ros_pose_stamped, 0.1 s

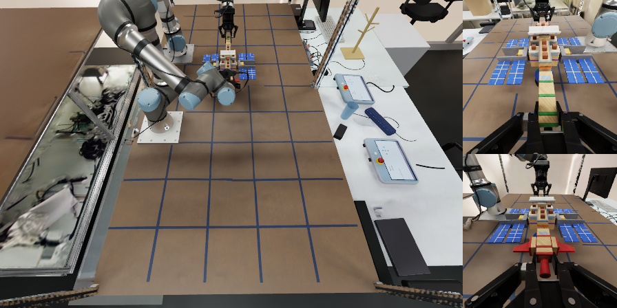R 413 -231 216, 1 87 -50, 100 0 2, 31. L 413 189 211, 0 -71 -70, -100 0 -1, 32. Camera 434 -1131 991, -1 49 -87, 100 -1 -1
right_pose: {position: {x: 0.4135, y: -0.2312, z: 0.2164}, orientation: {x: -0.609, y: -0.616, z: -0.358, w: 0.347}}
right_gripper: {position: 0.0311}
left_pose: {position: {x: 0.4131, y: 0.1891, z: 0.2109}, orientation: {x: 0.649, y: -0.655, z: 0.276, w: 0.272}}
left_gripper: {position: 0.0317}

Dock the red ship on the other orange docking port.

right_pose: {position: {x: 0.4134, y: -0.2293, z: 0.2164}, orientation: {x: -0.610, y: -0.616, z: -0.358, w: 0.348}}
right_gripper: {position: 0.0003}
left_pose: {position: {x: 0.4129, y: 0.1869, z: 0.2117}, orientation: {x: 0.649, y: -0.655, z: 0.276, w: 0.272}}
left_gripper: {position: 0.0000}
